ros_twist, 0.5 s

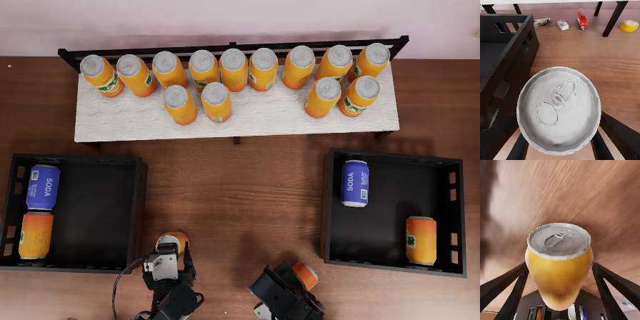R 146 -123 38, 12 -13 -98, 76 65 1, 92. L 232 169 64, 79 8 -61, 9 -100 -1, 66. Camera 297 -4 849, 19 2 -98, 1 -100 -1

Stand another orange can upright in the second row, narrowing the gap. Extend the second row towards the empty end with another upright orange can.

right_twist: {linear: {x: 0.004, y: -0.001, z: 0.001}, angular: {x: -0.01, y: -0.02, z: 0.00}}
right_gripper: {position: 0.030}
left_twist: {linear: {x: -0.004, y: 0.004, z: 0.041}, angular: {x: 0.02, y: 0.01, z: 0.00}}
left_gripper: {position: 0.025}
